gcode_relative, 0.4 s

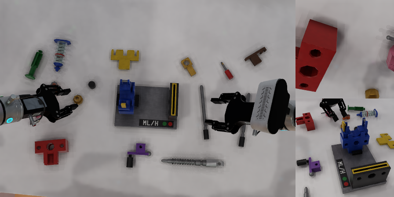R 349 -136 78, 18 66 -73, 97 -25 0, 45. L 371 209 44, 35 -61 -71, 87 49 0, 35. Camera 158 9 917, 25 1 -97, 4 -100 0

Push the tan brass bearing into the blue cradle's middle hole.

T1 G91 G1 X0.0 Y0.0 Z0.0 A0.0 B0.0 C0.0 S44.8
T2 G91 G1 X4.0 Y-8.8 Z-25.3 A0.0 B0.4 C-0.1 S9.8
